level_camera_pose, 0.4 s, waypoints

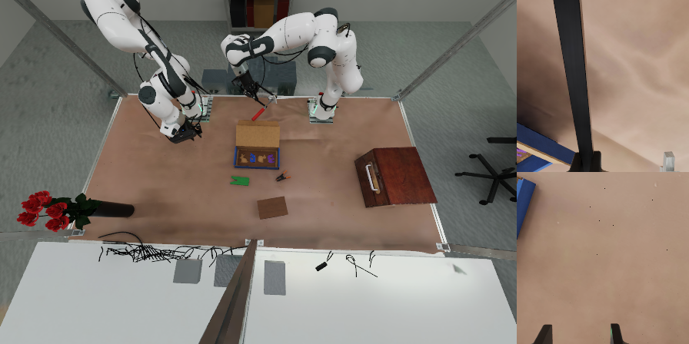R -378 785 475, 11 99 7, -93 13 -33, 45. L -26 834 803, 45 81 -36, 67 -5 74, 9. Camera 1063, -1 95 31, 100 1 0
R405696369511599507407513467045 L494709451545581464567495574009

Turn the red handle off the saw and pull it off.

R419693372525592529422537449045 L493707437524581446591500541000
